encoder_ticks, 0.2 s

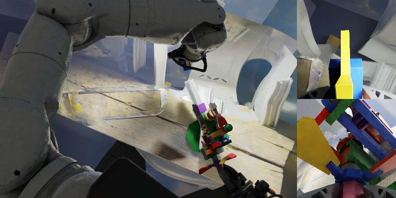R joints -77 -44 19 -56 82 -18 63, 269 -136 98, 31 93 -18, 63 -34 -70, 22. L joints 15 -57 5 -79 -162 -10 76, 473 156 216, 9 12 -99, 75 -66 -1, 25. Camera 78 26 972, 27 19 -94, 59 -81 0
1170,1544,2266,1409,2986,1840,2764,22,2218,1400,2110,1144,209,1931,2918,25

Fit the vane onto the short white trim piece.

1170,1544,2266,1409,2986,1840,2764,0,2268,1362,2097,1204,196,1822,2889,0
